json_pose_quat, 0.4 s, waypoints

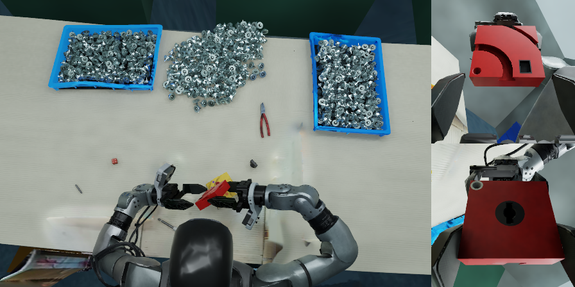R 217 -9 210, 5 91 -41, -61 36 71, 72. L 208 46 179, -4 -90 43, -61 36 70, 81. Camera 42 -8 1158, 31 1 -95, 7 -100 1
{"right": {"position": [0.217, -0.009, 0.210], "rotation": [0.195, -0.255, 0.801, 0.505], "gripper": 0.072}, "left": {"position": [0.208, 0.046, 0.179], "rotation": [0.803, 0.500, -0.190, 0.265], "gripper": 0.081}}

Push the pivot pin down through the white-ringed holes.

{"right": {"gripper": 0.031}, "left": {"position": [0.209, 0.068, 0.166], "rotation": [0.798, 0.511, -0.187, 0.259], "gripper": 0.082}}
